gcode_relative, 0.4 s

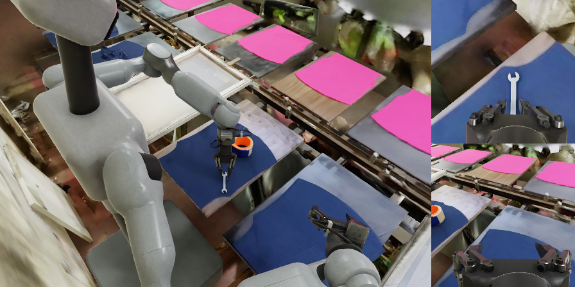R 409 -560 248, 70 42 -58, 50 -86 -2, 89. L 357 -162 20, -26 -31 -92, -75 66 -1, 23. Camera -112 -634 997, 44 50 -75, 76 -66 1

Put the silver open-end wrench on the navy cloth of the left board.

T2 G91 G1 X-2.3 Y-1.4 Z-3.9 A0.2 B-0.1 C-0.1 S0.0
